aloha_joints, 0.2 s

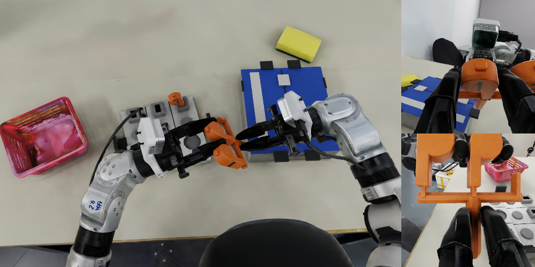R joints -60 -45 28 20 47 13 84, 286 -30 171, -19 97 -16, 98 19 -3, 14. L joints -29 34 -2 -15 -52 23 -47, 287 25 215, 30 -93 23, -95 -27 12, 30. Camera 76 54 682, 41 -2 -91, -4 -100 0
[-0.506, 0.587, -0.026, -0.268, -0.910, 0.398, -0.825, 0.36, -1.046, -0.793, 0.488, 0.355, 0.823, 0.232, 1.463, 0.17]

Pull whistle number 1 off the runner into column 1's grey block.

[-0.516, 0.621, 0.008, -0.281, -0.956, 0.432, -0.833, 0.00, -1.045, -0.787, 0.488, 0.354, 0.822, 0.230, 1.465, 0.00]
